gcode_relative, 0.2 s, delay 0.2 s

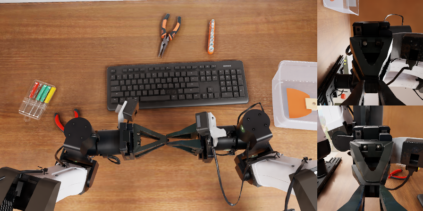R 216 -8 185, -1 100 -1, 100 1 -3, 16. L 216 16 185, 1 -100 0, 2 0 100, 15. Camera 27 35 897, 36 -2 -93, -3 -100 1

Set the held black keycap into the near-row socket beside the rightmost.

T1 G91 G1 X0.3 Y-0.2 Z1.2 A0.2 B-0.6 C0.0 S11.7
T2 G91 G1 X1.0 Y-0.1 Z0.6 A0.0 B0.0 C0.0 S12.0
